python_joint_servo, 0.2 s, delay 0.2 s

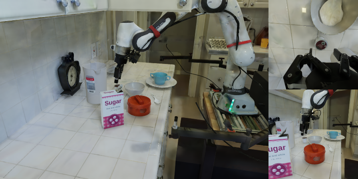R joints -6 24 13 -106 -10 140 12, 682 73 83, 18 0 -98, 0 100 0, 72. Camera 393 1181 523, 15 -90 -40, -99 -17 1
arm.servo_j([-0.103, 0.424, 0.229, -1.847, -0.172, 2.441, 0.208])
arm.gripper.move(0.072)

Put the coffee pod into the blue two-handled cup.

arm.servo_j([-0.101, 0.436, 0.225, -1.857, -0.177, 2.459, 0.214])
